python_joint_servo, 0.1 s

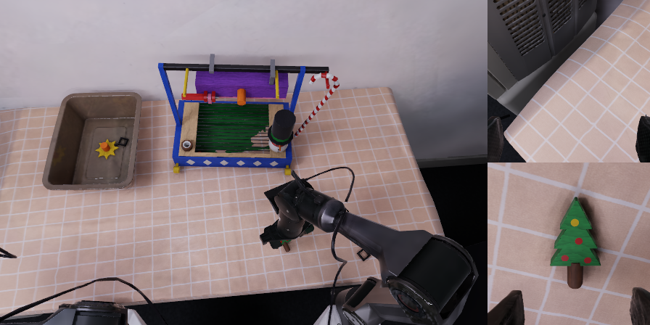R joints 37 88 -44 2 58 16, 167 -165 65, -14 -5 -99, 34 -94 0, 59. L joints 83 55 -52 -29 61 45, 123 514 271, 47 48 -74, 70 -72 -2, 80. Camera 4 -29 856, 43 -5 -90, -8 -100 2
right.servo_j([0.654, 1.528, -0.775, 0.028, 1.017, 0.271])
right.gripper.move(0.059)
left.servo_j([1.452, 0.960, -0.904, -0.502, 1.061, 0.791])
left.gripper.move(0.080)

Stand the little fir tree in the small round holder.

left.servo_j([1.456, 0.975, -0.911, -0.514, 1.053, 0.791])
